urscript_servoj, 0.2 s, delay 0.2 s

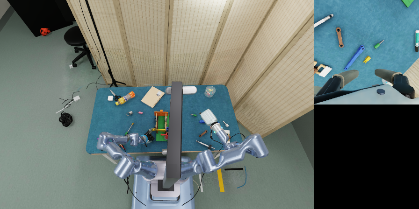R joints 18 -33 14 -124 96 -60 148, 366 -304 271, 33 -4 -94, 80 55 25, 29, tips -6 71 133, -4 123 141, -12 86 85, -30 86 81, -49 91 78. L joints -43 -87 -26 -109 155 -41 130, 359 100 57, 83 -56 -5, -3 4 -100, 20, tips -8 73 134, -6 118 140, 5 86 85, 23 87 81, 41 93 78. Camera -154 43 1403, 49 1 -87, -1 -100 -1
servoj([0.3186, -0.5740, 0.2368, -2.1694, 1.6776, -1.0535, 2.5802]) # right
rq_move(182) # right
set_thumb([-0.006, 0.071, 0.133]) # right
set_index([-0.004, 0.123, 0.141]) # right
set_middle([-0.012, 0.086, 0.085]) # right
set_ring([-0.030, 0.086, 0.081]) # right
set_little([-0.049, 0.091, 0.078]) # right
servoj([-0.7527, -1.5163, -0.4460, -1.9008, 2.7123, -0.7241, 2.2672]) # left
rq_move(205) # left
set_thumb([-0.008, 0.073, 0.134]) # left
set_index([-0.006, 0.118, 0.140]) # left
set_middle([0.005, 0.086, 0.085]) # left
set_ring([0.023, 0.087, 0.081]) # left
set_little([0.041, 0.093, 0.078]) # left

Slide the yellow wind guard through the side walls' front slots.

rq_move(170) # right
servoj([-0.6908, -1.4983, -0.4321, -1.9530, 2.7638, -0.7352, 2.2643]) # left
rq_move(186) # left
set_thumb([-0.008, 0.073, 0.133]) # left
set_index([-0.006, 0.119, 0.141]) # left
